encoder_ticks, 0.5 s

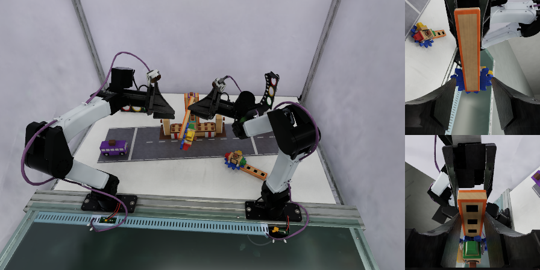R joints 29 87 40 73 -54 81, 228 4 298, 7 96 26, 52 19 -83, 31. L joints -18 64 56 -15 66 -33, 197 71 299, 7 -98 -16, -55 -17 82, 53. Camera -459 -83 819, 72 5 -69, 6 -100 -1
2381,3034,2501,2877,1438,2967,31,1841,2781,2683,1873,2800,1668,53

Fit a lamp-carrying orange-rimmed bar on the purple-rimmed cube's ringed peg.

2381,3034,2501,2878,1438,2968,0,1835,2776,2665,1876,2792,1656,53
